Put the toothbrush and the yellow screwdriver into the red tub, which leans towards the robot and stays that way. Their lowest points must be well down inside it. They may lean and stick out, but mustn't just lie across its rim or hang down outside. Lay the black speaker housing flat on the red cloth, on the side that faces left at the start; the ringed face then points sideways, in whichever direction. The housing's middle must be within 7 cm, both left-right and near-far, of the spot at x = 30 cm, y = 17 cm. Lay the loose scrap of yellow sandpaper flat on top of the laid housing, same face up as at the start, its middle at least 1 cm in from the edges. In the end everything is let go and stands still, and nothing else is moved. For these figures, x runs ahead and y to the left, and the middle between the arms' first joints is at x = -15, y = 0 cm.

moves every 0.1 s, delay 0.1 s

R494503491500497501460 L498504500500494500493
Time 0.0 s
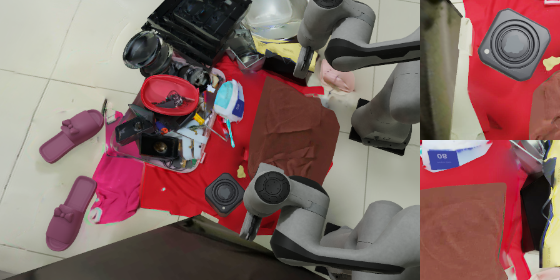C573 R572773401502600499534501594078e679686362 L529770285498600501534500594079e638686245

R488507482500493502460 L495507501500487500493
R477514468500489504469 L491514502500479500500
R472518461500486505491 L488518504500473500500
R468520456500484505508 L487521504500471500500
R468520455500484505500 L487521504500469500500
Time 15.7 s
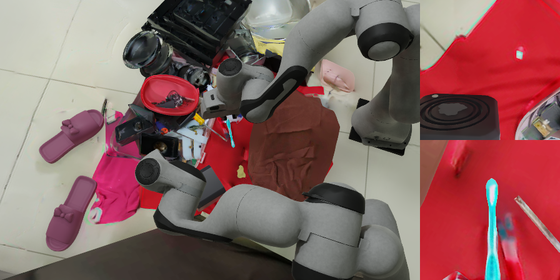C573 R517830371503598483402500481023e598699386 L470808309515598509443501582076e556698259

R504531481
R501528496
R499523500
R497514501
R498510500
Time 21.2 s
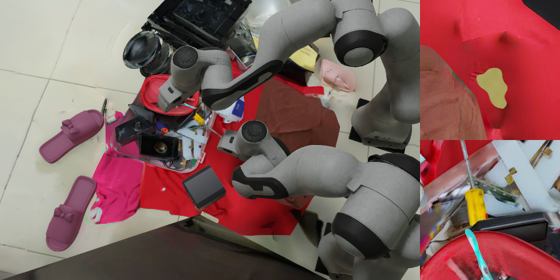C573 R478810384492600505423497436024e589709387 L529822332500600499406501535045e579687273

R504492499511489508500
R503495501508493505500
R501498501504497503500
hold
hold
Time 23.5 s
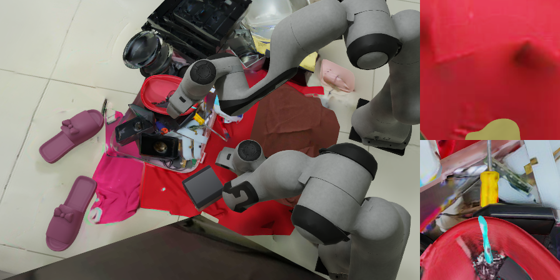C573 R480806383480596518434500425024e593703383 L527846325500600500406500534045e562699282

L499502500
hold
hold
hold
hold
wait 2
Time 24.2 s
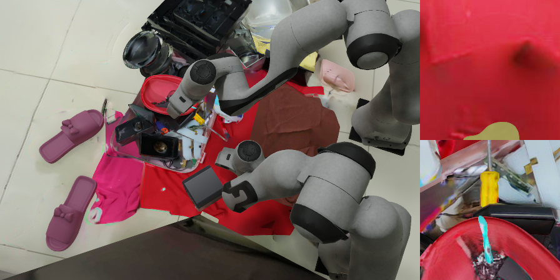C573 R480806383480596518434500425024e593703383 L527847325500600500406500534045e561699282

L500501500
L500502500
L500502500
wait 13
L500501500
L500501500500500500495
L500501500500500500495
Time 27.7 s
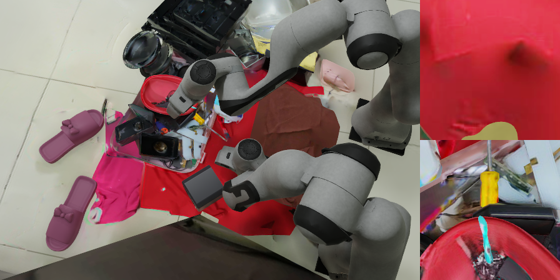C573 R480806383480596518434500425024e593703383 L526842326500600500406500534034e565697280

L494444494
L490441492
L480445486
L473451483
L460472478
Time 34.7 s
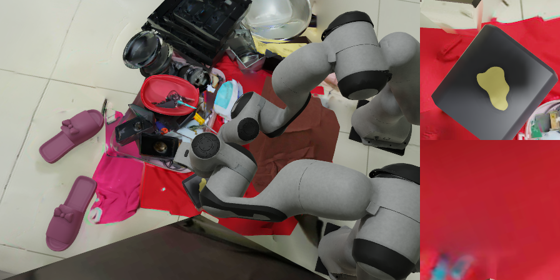C573 R508844359474594522435500424005e588709368 L495797315500600499406500534049e584684266

R514480489494499491495
R518480488494500491495
R519480486493500492495
R517475488493499492495
R514462493494499492495
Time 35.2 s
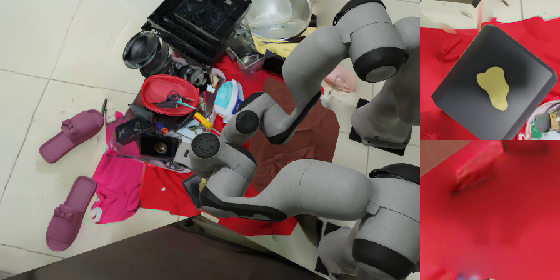C573 R516834353487599511436500424005e595701375 L495797315500600499406500534049e584684266

R513453495494500492495
R510444498493500491495
R508442500491499490495
R490450515491499490495
R474459527492499490495
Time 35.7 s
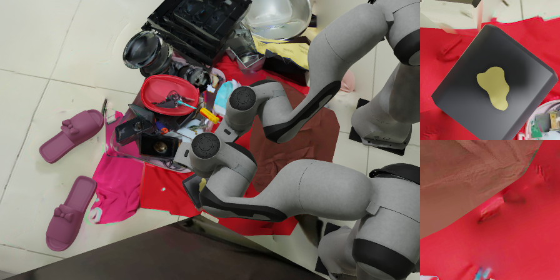C573 R520808353502600499436500423005e610690379 L495797315500600499406500534049e584684266

R463477534492499491495
R461487533492499492495
R468504525495499494495
R475513519498499496495
R482523512
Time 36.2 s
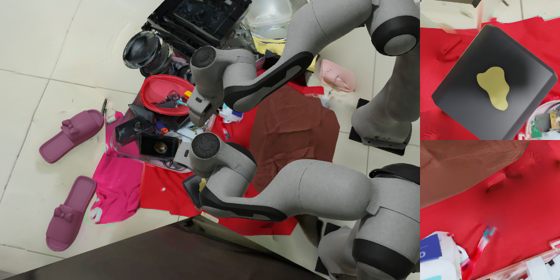C573 R504800369515598487436500423005e603696387 L495797315500600499406500534049e584684266

R485525510
R488521508
R490516507
R492510505
R492508505
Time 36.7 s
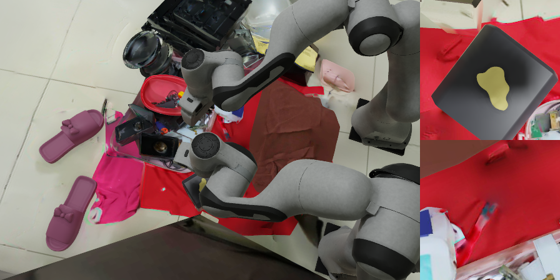C573 R498811374516598487436500423005e595704391 L495797315500600499406500534049e584684266

R494505504
R497502502
hold
hold
hold
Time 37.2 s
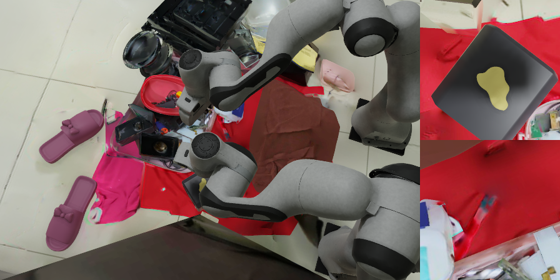C573 R497813375516598487436500423005e593706392 L495797315500600499406500534049e584684266

hold
R500499501499500500521
R500499500499500500521
R500499500499500500518
hold
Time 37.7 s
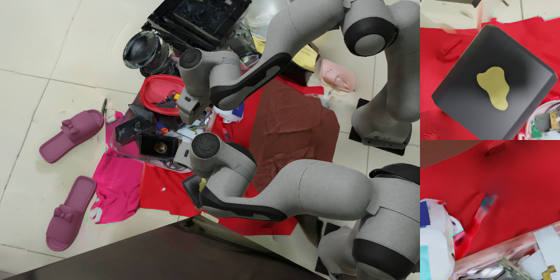C573 R496813375516598487436500423027e593706392 L495797315500600499406500534049e584684266

hold
hold
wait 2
R499492500
R498483501
R498474502
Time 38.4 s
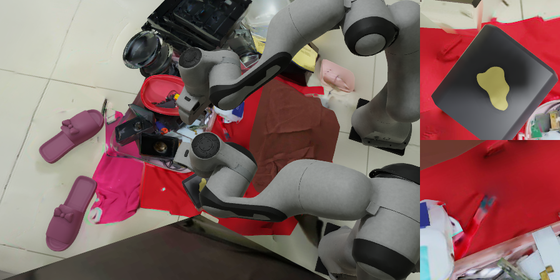C573 R496811375516598487436500423024e594705392 L495797315500600499406500534049e584684266

R499473502
R507471503
R515467504
R521473505
R520485504
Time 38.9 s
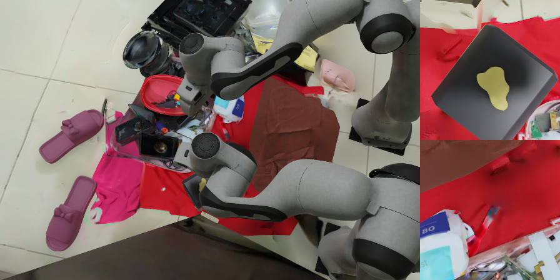C573 R499795377516598487437500423024e601698390 L495797315500600499406500534049e584684266

R516497504
R512497504
R510494503
R506496500
R505498500
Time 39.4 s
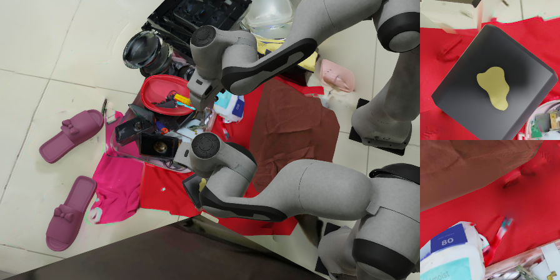C573 R506791378516598487437500423024e608693388 L495797315500600499406500534049e584684266

R505499501
R506497502
R507496502
R506497502
R505498501
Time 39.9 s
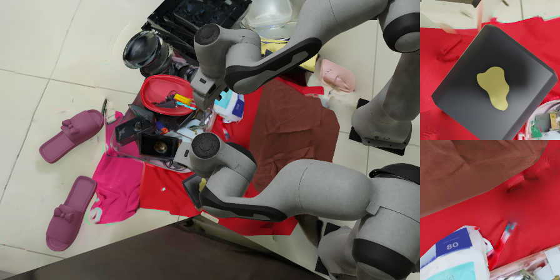C573 R509789379516598487437500423024e611691387 L495797315500600499406500534049e584684266

hold
hold
hold
hold
hold
hold
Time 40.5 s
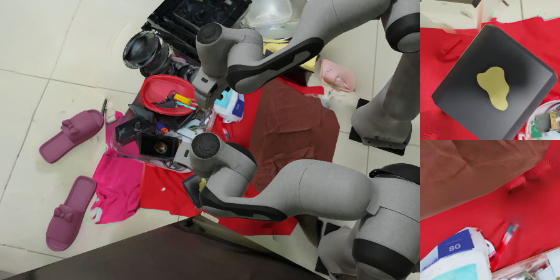C573 R510789379516598487437500423024e612690386 L495797315500600499406500534049e584684266

hold
hold
hold
hold
hold
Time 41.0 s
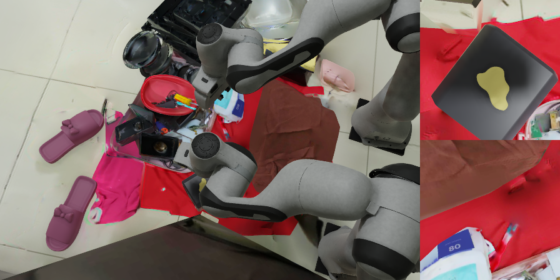C573 R510789379516598487437500423024e612690386 L495797315500600499406500534049e584684266

hold
hold
hold
hold
hold
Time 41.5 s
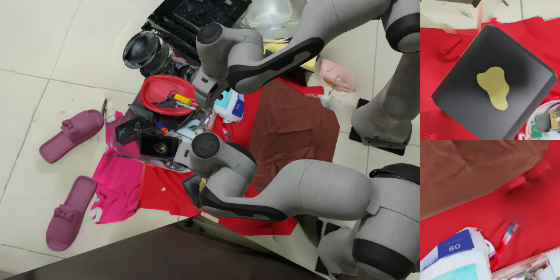C573 R510789379516598487437500423024e612690386 L495797315500600499406500534049e584684266

done
